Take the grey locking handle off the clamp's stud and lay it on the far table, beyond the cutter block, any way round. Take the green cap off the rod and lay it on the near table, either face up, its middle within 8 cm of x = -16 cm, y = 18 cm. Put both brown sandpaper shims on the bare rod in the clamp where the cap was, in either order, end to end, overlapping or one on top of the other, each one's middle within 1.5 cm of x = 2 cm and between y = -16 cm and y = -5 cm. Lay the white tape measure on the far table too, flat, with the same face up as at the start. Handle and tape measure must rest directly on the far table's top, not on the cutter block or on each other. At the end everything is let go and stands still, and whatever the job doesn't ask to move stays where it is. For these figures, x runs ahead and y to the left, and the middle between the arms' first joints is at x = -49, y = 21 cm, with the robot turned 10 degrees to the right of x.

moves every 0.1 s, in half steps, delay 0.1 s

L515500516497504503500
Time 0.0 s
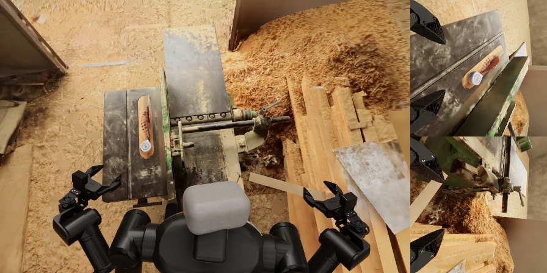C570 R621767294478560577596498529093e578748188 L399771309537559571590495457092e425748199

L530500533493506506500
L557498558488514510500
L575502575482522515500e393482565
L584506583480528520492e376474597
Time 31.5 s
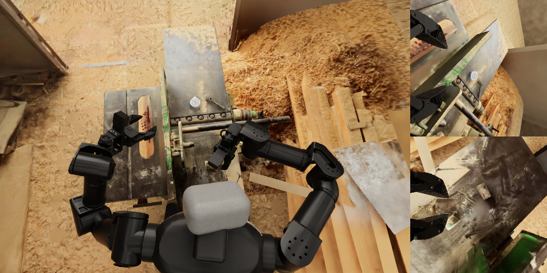C570 R519772314483595475418500557034e604706288 L442744357546557567583499444077e398743254

R602464598502548501490
R604468599502548501490
R604470599503548499490
R604474599501546498490
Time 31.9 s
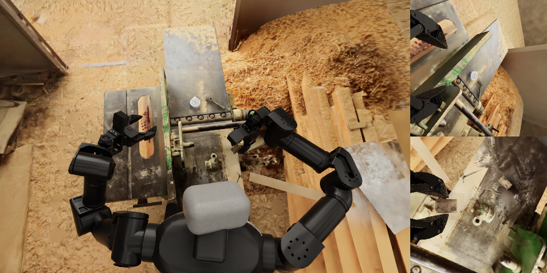C570 R539766334476596483441500581034e613701282 L442744357546557567583499444077e398743254

R604476599500546500490
R604482599502542501490
R605484597503540499490
R592494586501532498490
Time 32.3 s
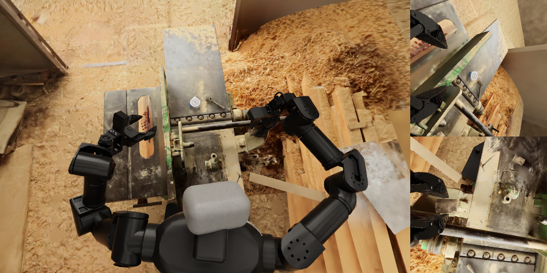C570 R561762353472596492469499595034e614698282 L442744357546557567583499444077e398743254

R577502574500524500490
R557514553500518500490
R543520539500514500490
R519524522500506500490
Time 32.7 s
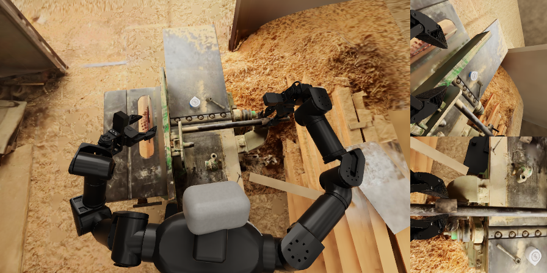C570 R575763367472596496485499599034e611698285 L442744357546557567583499444077e398743254

R508530507
R502532501
R501532498
R501520498500500500514
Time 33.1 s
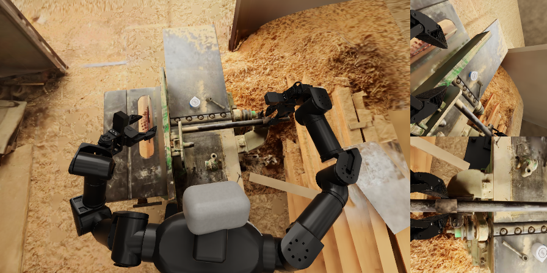C570 R577768369471596497487499599034e609699287 L442744357546557567583499444077e398743254

R499510497500500500512
R501504498500500500510
hold
R503504499
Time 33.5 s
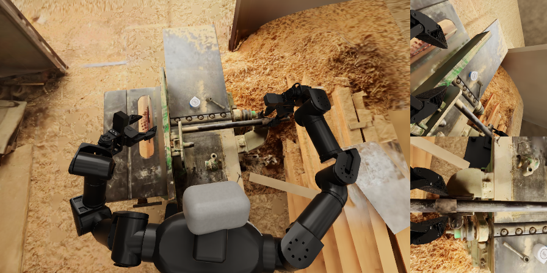C570 R577769369471596497486499599044e609700287 L442744357546557567583499444077e398743254

hold
hold
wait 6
R503476499
R505454498
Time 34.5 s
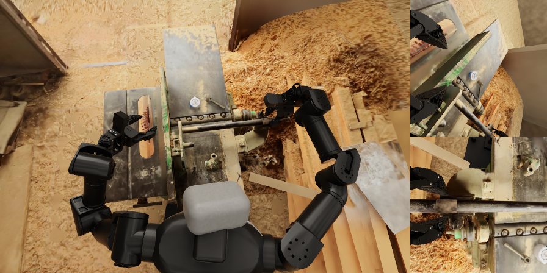C570 R577770369471596497487499599044e609700286 L442744357546557567583499444077e398743254

R495432485500502506500
R481424470499504515500
R461442438499504519500
R444462415501502520500
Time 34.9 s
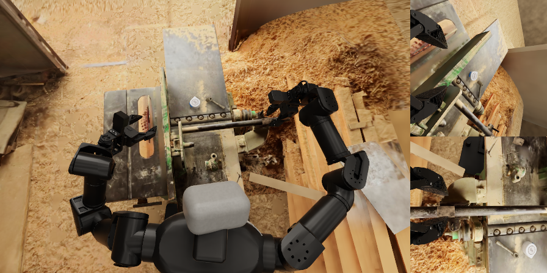C570 R575758364465594497489500599044e614697282 L442744357546557567583499444077e398743254

R427490392499502521500
R420504383497504520500
R418516377497504518500
R419522380498502516500
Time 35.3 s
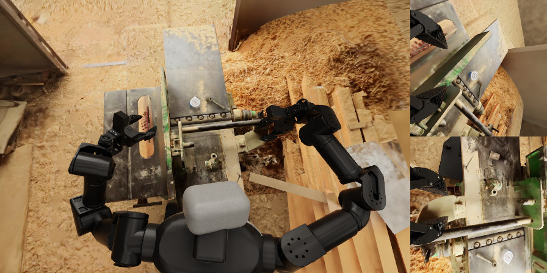C570 R560755343451587499494498600044e625698267 L442744357546557567583499444077e398743254

R420530378498504512500
R419532380497504507500
R419536380497504503506e511518464
R418538382498504499506e504526478
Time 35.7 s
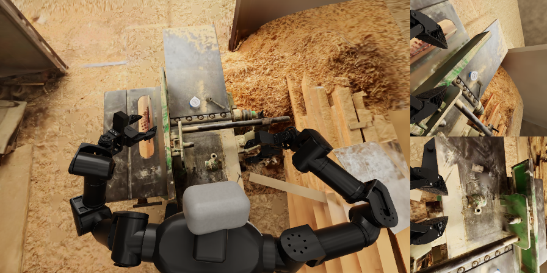C570 R544761321445584501499498600045e631699256 L442744357546557567583499444077e398743254

R417542379497504497506
R418544382498502493500
R419546391497500490500
R421548396497500490500
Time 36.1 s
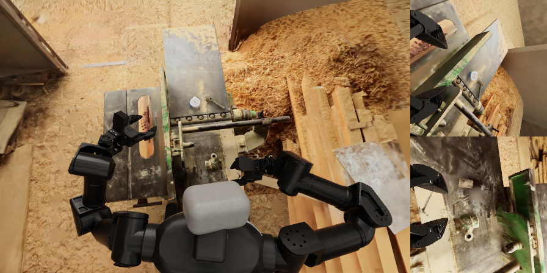C570 R528771299449586503504499600051e629706256 L442744357546557567583499444077e398743254

R434544420499500491500
R445542435497498490500
R462530458498498495500
R473522471498498499500e468530518
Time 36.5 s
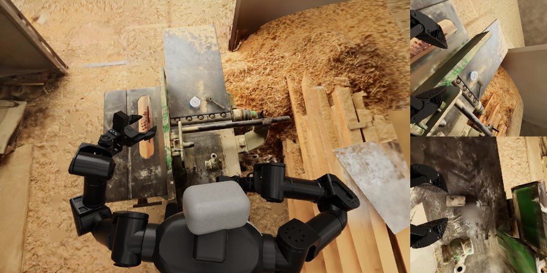C570 R517780285456590503505499600051e617722267 L442744357546557567583499444077e398743254

R492514486e488506510
R496504492
hold
hold
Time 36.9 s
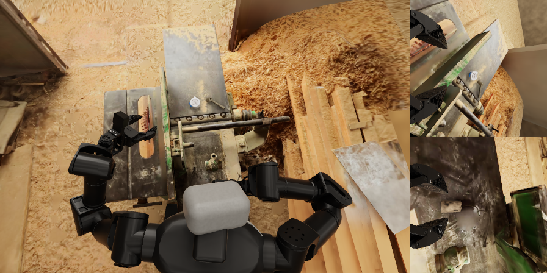C570 R515782282456590503505499600051e614725268 L442744357546557567583499444077e398743254

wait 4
R491518501
R480536503500502500500
R480540497
R481536493e493496514
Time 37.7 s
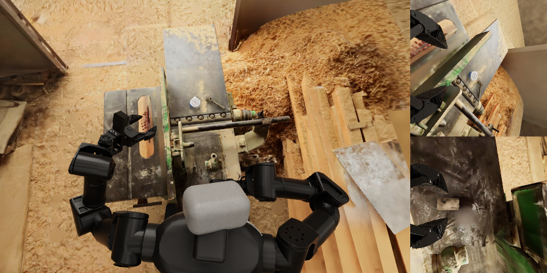C570 R512786284456590504506498600051e612726269 L442744357546557567583499444077e398743254

R486532493e496486518
R493530497
R496518499499500497460
R499506497498500499460
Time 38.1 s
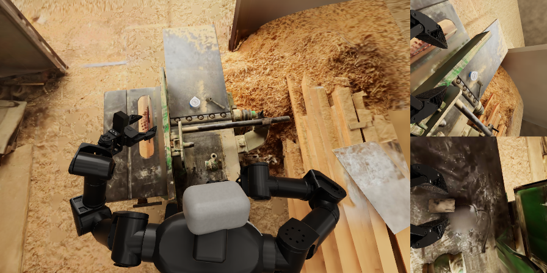C570 R510792283457590503506499600047e611726271 L442744357546557567583499444077e398743254

R499500497500500500460e504482512
R502502501500500500467e505482510
R504502501501500498467
R502502501500500500467
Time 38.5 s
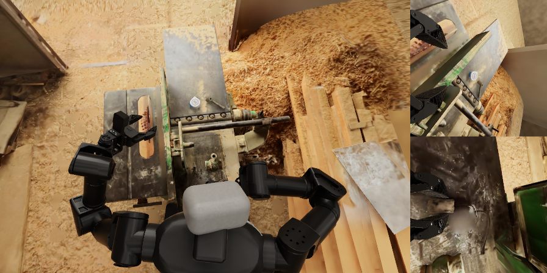C570 R509792283457590503505499600034e611724272 L442744357546557567583499444077e398743254

hold
hold
hold
hold
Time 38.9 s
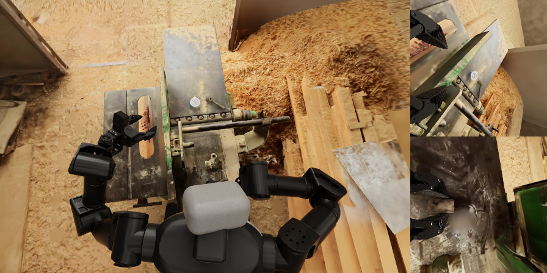C570 R509792283456590503505499600034e611723272 L442744357546557567583499444077e398743254

R508482507
R511464515
R526446550503498499490
R542438577503496499490e537412514
R559438612504496500490e547400500
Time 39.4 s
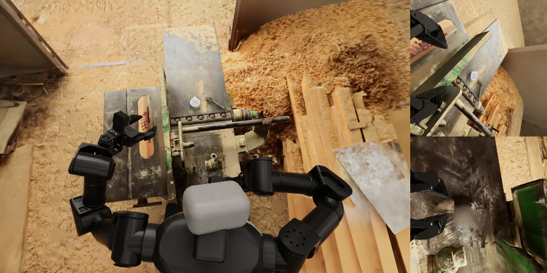C570 R513785287457590500503501600034e614717273 L442744357546557567583499444077e398743254

R570446620503496497490
R574452622503496497490
R572454621503494499490
R577460620501494498490
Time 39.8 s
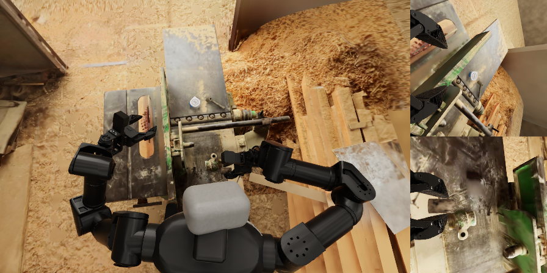C570 R525774310457590499498500600034e621701273 L442744357546557567583499444077e398743254

R576464622501496496490
R576468622503496497490e491494512
R572468623503494499490e483504522
R570474622500496500490
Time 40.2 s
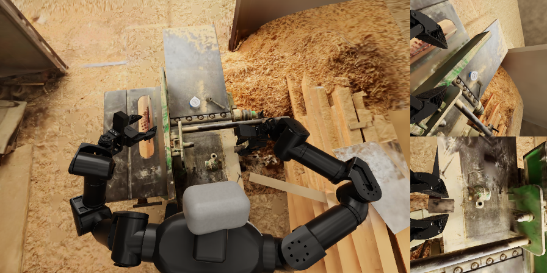C570 R541766334458591497492499600034e621696274 L442744357546557567583499444077e398743254

R570478622500496500490
R565486612
R559496599500498500490
R543510574
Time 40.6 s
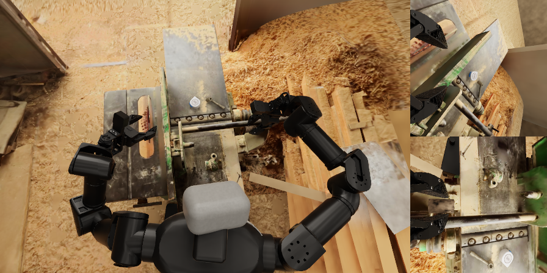C570 R554762357458591496488499599034e615696281 L442744357546557567583499444077e398743254

R533520555
R515528527e474522518
R505534508e485526507
R494532498
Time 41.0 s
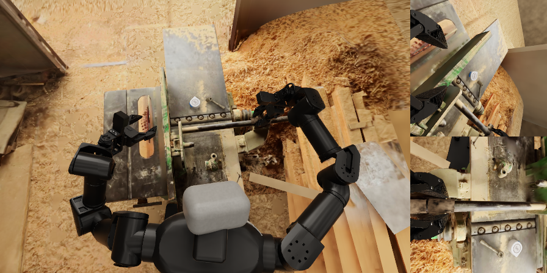C570 R560766367459591496488499599034e609698287 L442744357546557567583499444077e398743254

R496528499
R496516499500498500514
R496506499500498500512
R496502500500500500510
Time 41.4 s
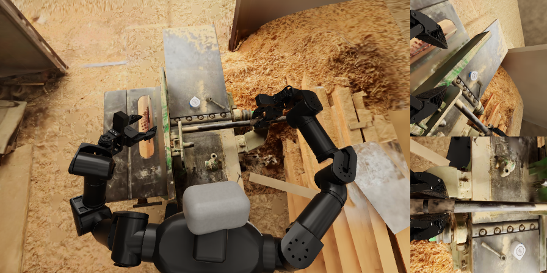C570 R560770367459591496487499599038e608701287 L442744357546557567583499444077e398743254

R497502501
R496502499
R496502499
hold
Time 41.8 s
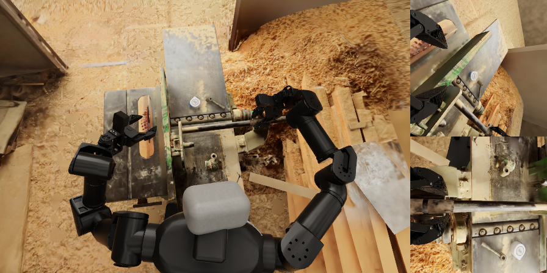C570 R560770367459591496487499599044e608700287 L442744357546557567583499444077e398743254

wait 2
R504482501
R508460501
R519430501
R524414498
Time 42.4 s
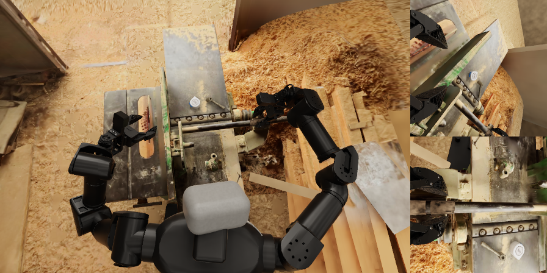C570 R561766366459591495487500599044e609699286 L442744357546557567583499444077e398743254

R533420493
R538432484
R532452484
R521464491
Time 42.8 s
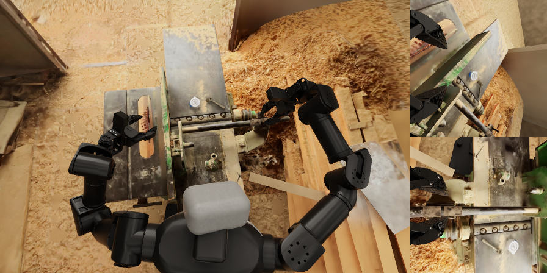C570 R568752364459591495488499599044e613694283 L442744357546557567583499444077e398743254

R507480494
R503490499
R498496499
R497496501
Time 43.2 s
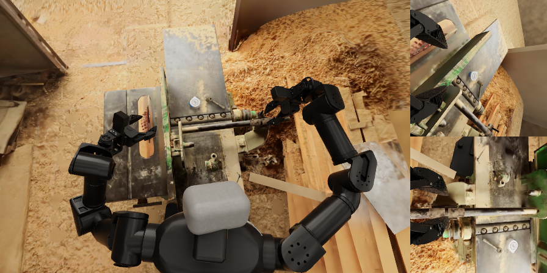C570 R570749363459591496488499599044e615692282 L442744357546557567583499444077e398743254

R497496501
R498496499
R498496499
R497496501
R497496501
R498496499
R498496499
R497496501
R497496501
R497496501
R498496499
R498496499
R497496501
R497496501
R497496501
R498496499
R498496499
R497496501
R497496501
R497496501
R497496501
R498496499
R498496499
R497496501
R497496501
R497496501
R497496501
R497496501
R498496499
R496496499
R496496500
R497496501
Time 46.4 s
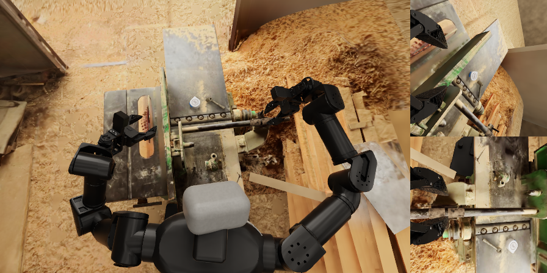C570 R570749363459591496487499599044e615692282 L442744357546557567583499444077e398743254

done
